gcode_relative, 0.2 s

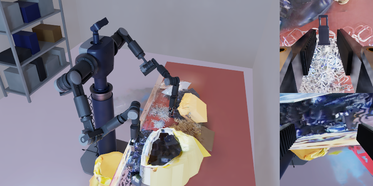R 458 -420 126, -2 0 -100, 0 -100 0, 74. L 568 93 28, -7 0 -100, -9 -100 1, 28. Camera 879 -1470 1319, -29 77 -56, 94 35 0

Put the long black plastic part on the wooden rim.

T2 G91 G1 X0.6 Y-1.0 Z-1.3 A0.0 B0.0 C0.0 S29.9
